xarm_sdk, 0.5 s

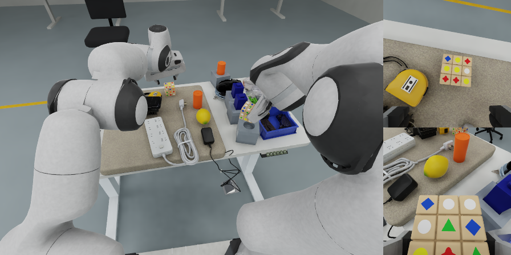R 460 -327 186, 33 38 -87, 77 -64 1, 57. L 758 19 173, 24 -4 -97, 21 -97 9, 77. Camera -119 -2 728, 69 -8 -72, -12 -99 0
right.set_servo_cartesian([460.3, -327.4, 185.5, 179.5, -30.1, 50.3])
right.set_gripper_position(621)
left.set_servo_cartesian([758.2, 18.8, 172.9, 174.6, -13.2, 13.2])
left.set_gripper_position(836)

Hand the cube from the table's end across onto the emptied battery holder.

right.set_servo_cartesian([471.8, -350.6, 140.5, 180.2, -29.7, 49.9])
right.set_gripper_position(551)
left.set_servo_cartesian([794.6, 16.2, 143.6, 179.9, -19.7, 5.4])
left.set_gripper_position(850)
